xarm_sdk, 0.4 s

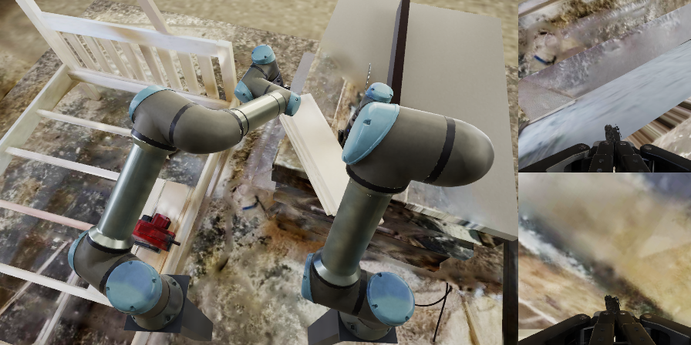R 549 -287 21, -4 16 -99, -93 -36 -2, 0. L 789 -61 22, 17 -28 -95, 72 -62 31, 0. Camera -153 -3 987, 53 2 -85, 4 -100 0
right.set_servo_cartesian([548.9, -287.4, 21.0, -179.1, 9.4, -68.6])
right.set_gripper_position(0)
left.set_servo_cartesian([789.0, -60.9, 22.3, 161.8, 5.3, 47.1])
left.set_gripper_position(4)

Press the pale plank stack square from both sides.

right.set_servo_cartesian([573.0, -276.2, 19.5, -179.9, 8.8, -68.7])
left.set_servo_cartesian([786.3, -51.8, 24.1, 163.0, 5.1, 52.2])
left.set_gripper_position(2)
